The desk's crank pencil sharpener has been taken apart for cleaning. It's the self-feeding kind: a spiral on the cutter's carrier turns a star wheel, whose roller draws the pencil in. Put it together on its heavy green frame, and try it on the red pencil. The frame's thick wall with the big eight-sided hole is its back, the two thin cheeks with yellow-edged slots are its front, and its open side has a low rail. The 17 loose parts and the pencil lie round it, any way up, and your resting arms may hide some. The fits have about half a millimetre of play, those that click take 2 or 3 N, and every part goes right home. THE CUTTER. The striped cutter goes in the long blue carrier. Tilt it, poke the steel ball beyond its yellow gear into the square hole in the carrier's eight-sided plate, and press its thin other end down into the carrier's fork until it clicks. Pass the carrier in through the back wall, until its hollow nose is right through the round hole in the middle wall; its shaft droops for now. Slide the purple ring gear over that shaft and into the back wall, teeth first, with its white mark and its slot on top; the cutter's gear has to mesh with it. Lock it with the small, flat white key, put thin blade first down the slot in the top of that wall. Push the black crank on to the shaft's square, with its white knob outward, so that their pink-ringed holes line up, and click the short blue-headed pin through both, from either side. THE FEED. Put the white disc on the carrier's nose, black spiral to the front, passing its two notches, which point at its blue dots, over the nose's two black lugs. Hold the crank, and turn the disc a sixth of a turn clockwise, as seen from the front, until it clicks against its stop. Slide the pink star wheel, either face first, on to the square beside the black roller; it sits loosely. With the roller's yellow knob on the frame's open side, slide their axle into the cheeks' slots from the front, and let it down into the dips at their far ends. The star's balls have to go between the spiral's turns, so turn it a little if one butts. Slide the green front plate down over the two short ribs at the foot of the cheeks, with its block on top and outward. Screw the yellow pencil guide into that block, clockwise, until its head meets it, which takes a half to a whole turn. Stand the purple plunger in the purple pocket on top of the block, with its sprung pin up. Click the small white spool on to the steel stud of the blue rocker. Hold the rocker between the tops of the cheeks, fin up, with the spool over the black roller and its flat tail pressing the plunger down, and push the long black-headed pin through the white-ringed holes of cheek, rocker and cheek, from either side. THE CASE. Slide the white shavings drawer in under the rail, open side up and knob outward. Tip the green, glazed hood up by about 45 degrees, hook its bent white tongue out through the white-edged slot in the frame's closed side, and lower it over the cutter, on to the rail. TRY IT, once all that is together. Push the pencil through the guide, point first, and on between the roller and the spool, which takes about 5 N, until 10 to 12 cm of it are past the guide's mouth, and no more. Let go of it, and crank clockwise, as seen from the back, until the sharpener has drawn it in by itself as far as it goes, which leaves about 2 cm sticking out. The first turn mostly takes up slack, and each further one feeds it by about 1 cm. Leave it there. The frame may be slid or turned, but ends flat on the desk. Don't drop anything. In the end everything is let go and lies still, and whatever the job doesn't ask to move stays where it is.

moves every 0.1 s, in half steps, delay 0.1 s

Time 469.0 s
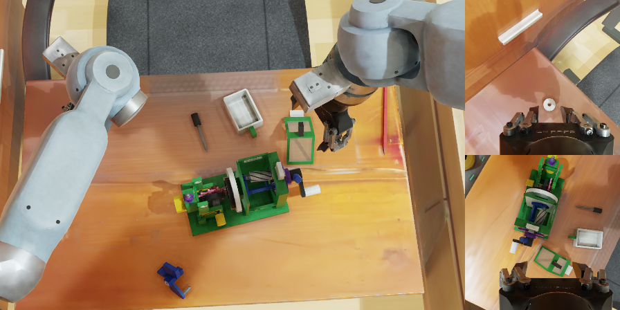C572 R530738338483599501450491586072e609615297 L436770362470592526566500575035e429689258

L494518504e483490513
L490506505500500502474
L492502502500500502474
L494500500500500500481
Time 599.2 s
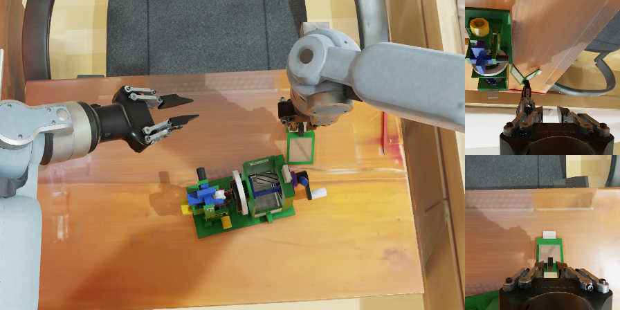C572 R531763347499600508600501503016e596638300 L489727343574556537462490592024e432697227

R502500502500500500488
R504500502500500500493
R504500500500500498493
R502500500500500500493
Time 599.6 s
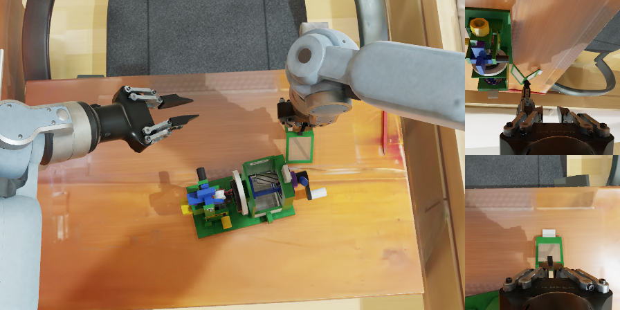C572 R531763347499600508600501503008e596637301 L489727343574556537462490592024e432697227

R500482500
R500466500
R500454502
R498454500
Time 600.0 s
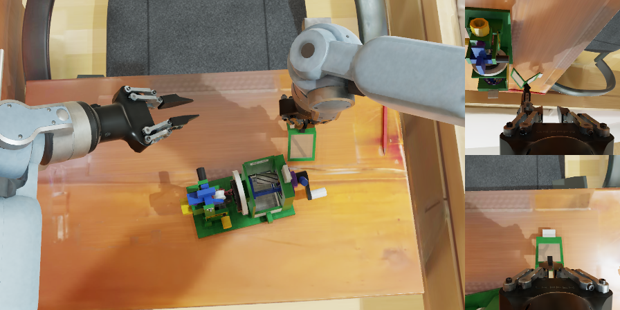C572 R531759347499600508600501502008e597636301 L489727343574556537462490592024e432697227

R498472498
R498488498
hold
hold
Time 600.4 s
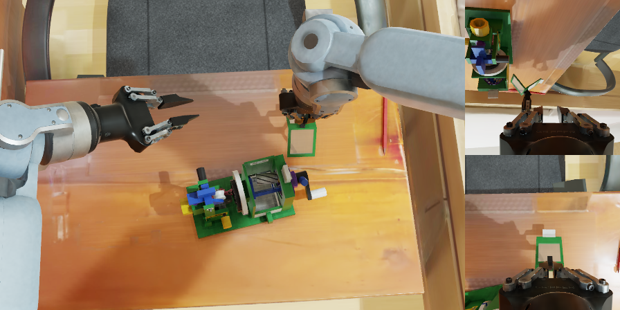C572 R531755347499600508600501503008e599633300 L489727343574556537462490592024e432697227

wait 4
R500454500
R500408500
R490380505
R480382495
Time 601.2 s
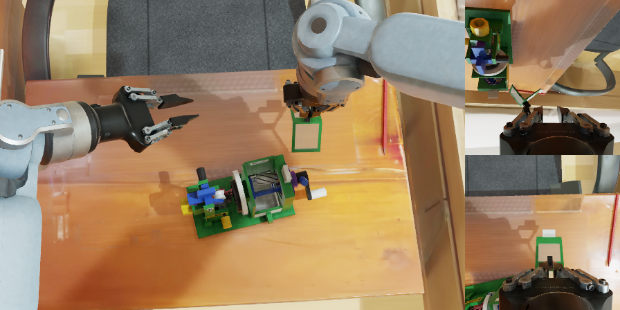C572 R532743347499600507600500502008e601628300 L489727343574556537462490592024e432697227

R461426476498496500493
R444468465494496500493e479508513
R436490454492496500493e469522516
R443496447494496502493
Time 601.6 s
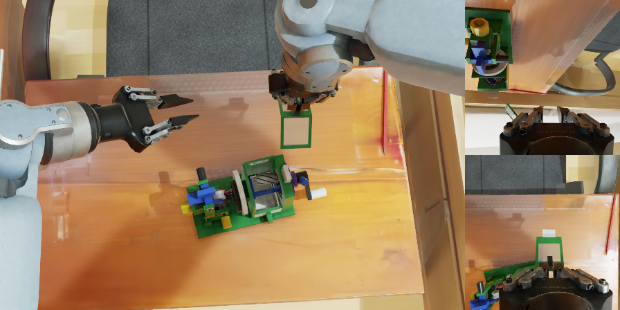C572 R524730342500600505600500503008e601623301 L489727343574556537462490592024e432697227

R453500437494496500493
R458504430492494500493
R472502454494496500493
R487502451494498500493
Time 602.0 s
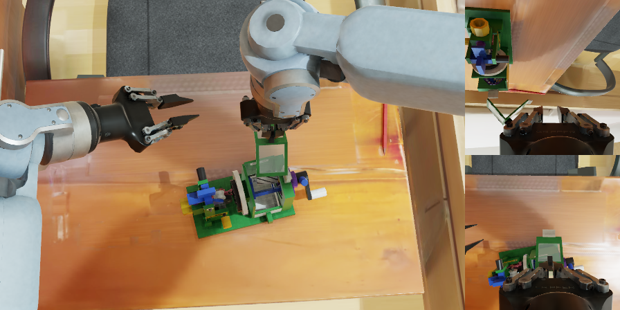C572 R516729331500600500600500506008e598625303 L489727343574556537462490592024e432697227

R495502442494498500493
R494504432494496500493
R497504446494496500493e506516492
R498514462e504520494
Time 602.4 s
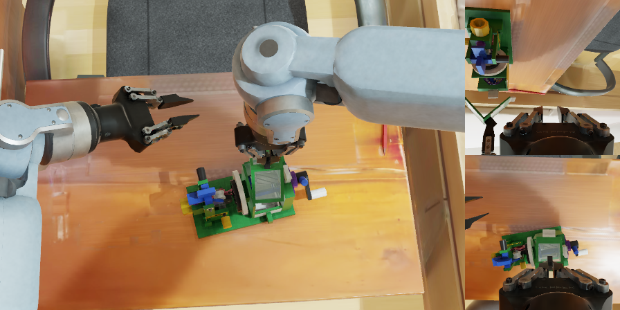C572 R514730321500600497600500507008e598626303 L489727343574556537462490592024e432697227

R499524478
R501526484
R501522486
R501518488
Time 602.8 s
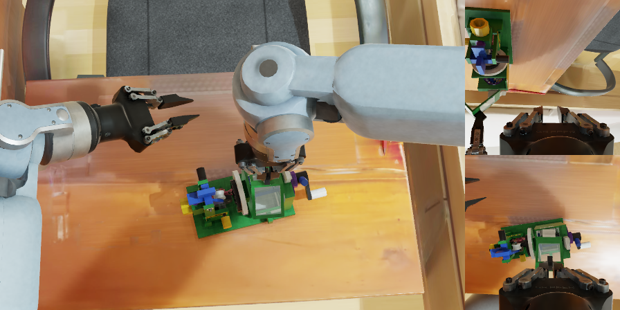C572 R514733317500600496600500508008e598629302 L489727343574556537462490592024e432697227

R499518488
R499516488498500500493
R499516488
R498514492
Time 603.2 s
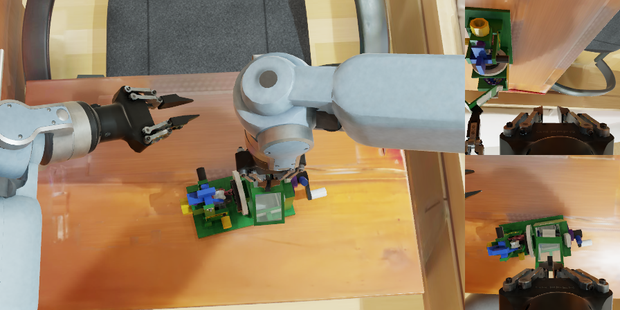C572 R515736315500600495600500508008e598631301 L489727343574556537462490592024e432697227

R498510496
R498506498
R498504500
R498504498
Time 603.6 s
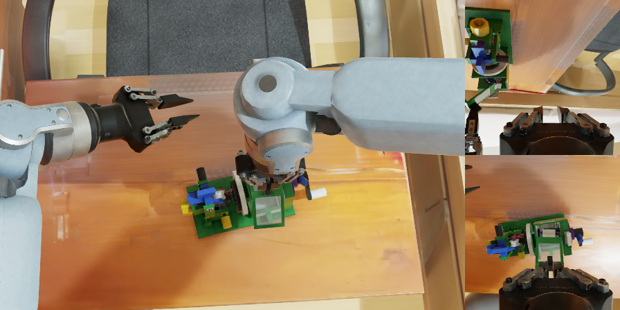C572 R515737314500600495600500508008e598631301 L489727343574556537462490592024e432697227

R498504498
R498504500
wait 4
R500502502
R500504506
R500506506
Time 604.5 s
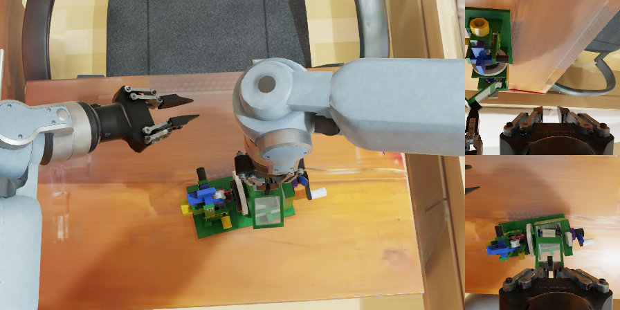C572 R514738314500600495600500508008e598632301 L489727343574556537462490592024e432697227

R500508508
R500506506
R500502506
R498500504
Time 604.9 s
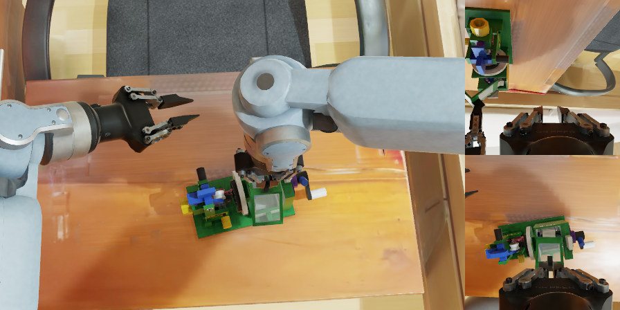C572 R514739316500600495600500508008e597632301 L489727343574556537462490592024e432697227

R498500504
R498500504
R498500506
R498498506
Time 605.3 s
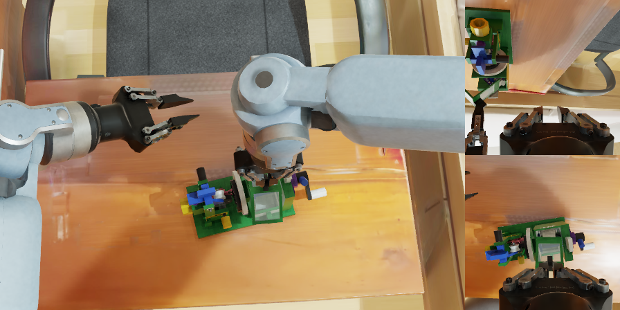C572 R514739316500600495600500508008e597632302 L489727343574556537462490592024e432697227

R498498506
R498498504
R496498502
R496498502
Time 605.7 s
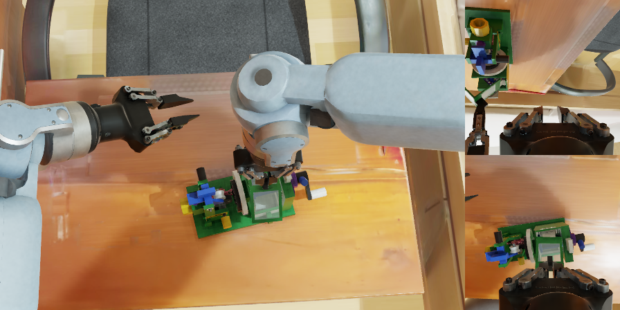C572 R514739317500600495600500508008e597632302 L489727343574556537462490592024e432697227

R496498502
R500498504500496500493
R500498504500494500493
R502498506500492500493e500504498
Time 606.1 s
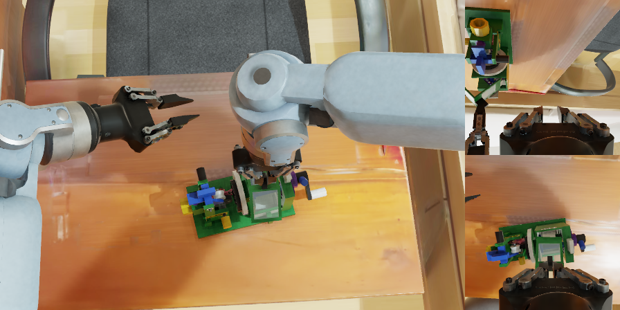C572 R514739317500600495600500510008e596632302 L489727343574556537462490592024e432697227

R502500504500490500493
R502500504500492500493
R502500504500492500493
R502500504500490500493
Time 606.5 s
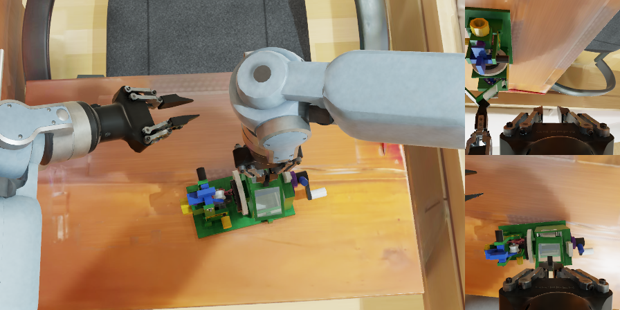C572 R514739318501600495599500515008e596633302 L489727343574556537462490592024e432697227

R502500504500490500493
R502498504
Re500490504
hold
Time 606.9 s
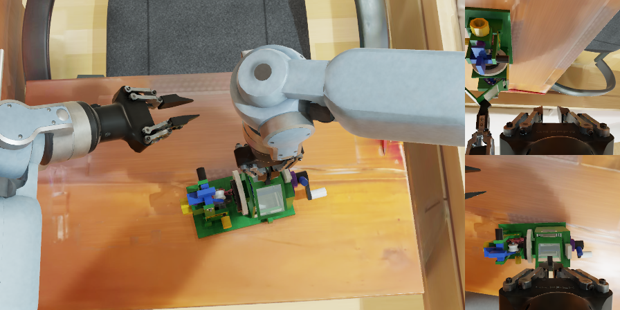C572 R515739319501600494598500521008e596632302 L489727343574556537462490592024e432697227

hold
hold
hold
R500502498504498502493
R502504498508494502493
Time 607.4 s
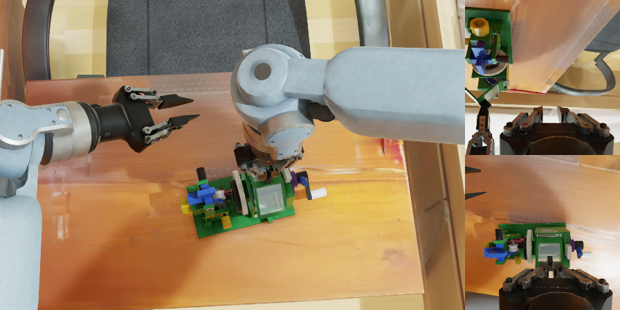C572 R515739319501600495598500521008e596631302 L489727343574556537462490592024e432697227

R504506492514496505493
R502508492518498505493
R503508488522498507493
R503510488524498507493
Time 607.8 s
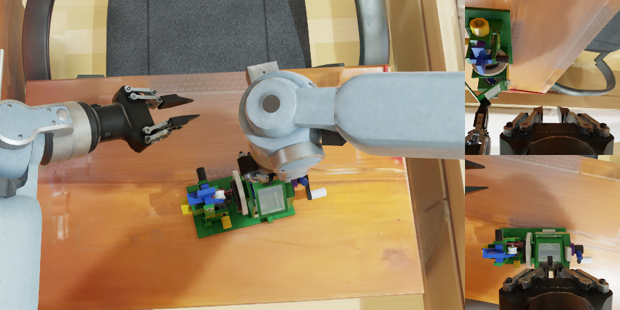C572 R515740319498600506597500523008e600632300 L489727343574556537462490592024e432697227

R501510488522500507493e519508485
R501510490522500505493e515508487
R501510490524500505493
R501510490524500505493
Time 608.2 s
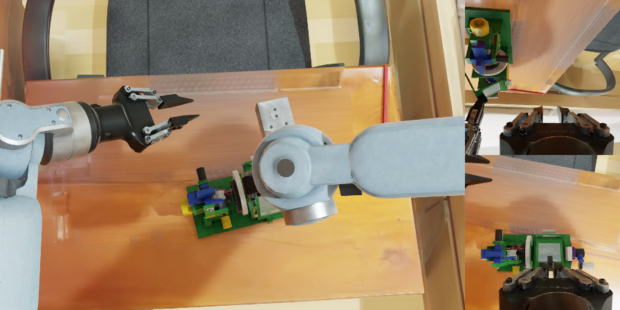C572 R515742318494597523597500523008e604634297 L489727343574556537462490592024e432697227

R503510490522498507493
R503512490522498507493
R501512490522500505493
R500512492522500505493
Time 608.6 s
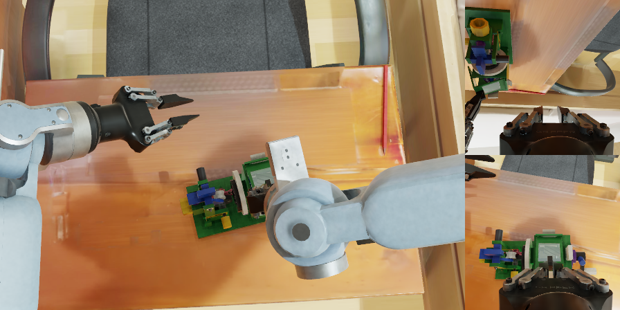C572 R516745317490592539597501524008e606638294 L489727343574556537462490592024e432697227

R500512494522500505493
R500512494524500507493
R500510496520500505493
R500510496516500505493
